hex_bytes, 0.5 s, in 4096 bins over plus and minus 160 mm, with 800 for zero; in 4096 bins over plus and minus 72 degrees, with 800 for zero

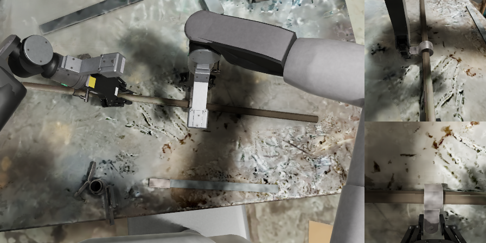R 5 845 301, -7 100 1, -99 -7 11, 25. L -171 832 274, 60 80 -8, -11 -1 -99, 20. Camera 873, -4 97 24, 100 4 0

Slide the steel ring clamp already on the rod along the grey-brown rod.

801325805800800800FFF7FB8057FC7FD7FF804FFF
